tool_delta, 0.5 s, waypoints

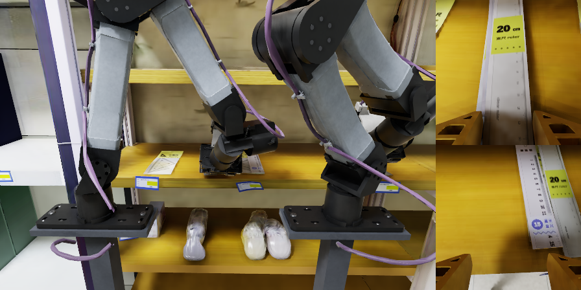R 353 222 589, 6 64 76, 100 -3 -6, 55. L -8 265 627, -19 61 77, 98 15 13, 34. Camera 282, 0 31 95, 100 0 0

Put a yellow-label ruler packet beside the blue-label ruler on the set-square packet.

R505491500505504500501 L522505483498499498496
